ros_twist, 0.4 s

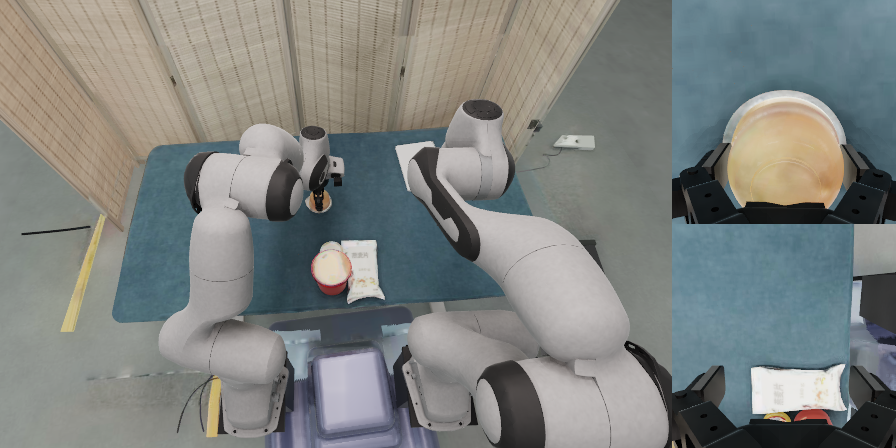R 332 -243 324, 1 1 -100, -100 0 -1, 85. L 575 71 21, -1 0 -100, -100 -3 1, 72. Camera -181 20 1123, 51 0 -86, -3 -100 -1

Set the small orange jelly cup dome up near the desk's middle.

right_twist: {linear: {x: 0.000, y: 0.000, z: 0.000}, angular: {x: 0.00, y: 0.00, z: 0.00}}
right_gripper: {position: 0.085}
left_twist: {linear: {x: 0.001, y: -0.002, z: 0.029}, angular: {x: 0.00, y: 0.00, z: 0.00}}
left_gripper: {position: 0.085}
